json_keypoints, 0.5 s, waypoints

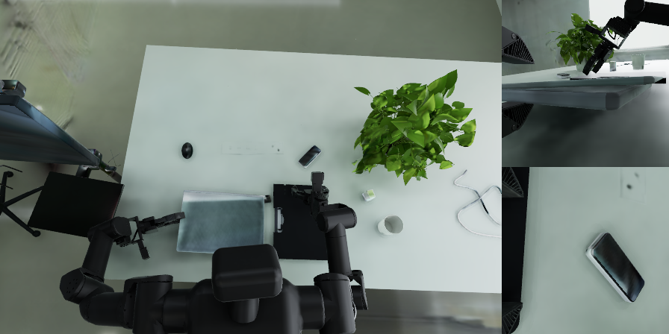R 474 -282 7, 61 4 -79, 2 -100 -4, 108. L 322 263 69, 30 -94 -16, 0 17 -99, 45. Camera 57 -14 1343, 36 -1 -93, 0 -100 1
{"right": {"points": [400.4, -286.8, 102.1, 472.4, -217.7, 9.7, 474.9, -345.6, 4.6]}, "left": {"points": [285.4, 375.8, 88.5, 321.9, 268.7, 37.0, 322.0, 257.7, 101.3]}}

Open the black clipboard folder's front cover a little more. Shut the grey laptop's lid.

{"right": {"points": [407.5, -272.1, 113.8, 483.8, -209.2, 20.4, 478.3, -337.0, 17.5]}, "left": {"points": [286.5, 358.3, 100.6, 323.3, 271.8, 15.9, 322.2, 237.5, 88.6]}}
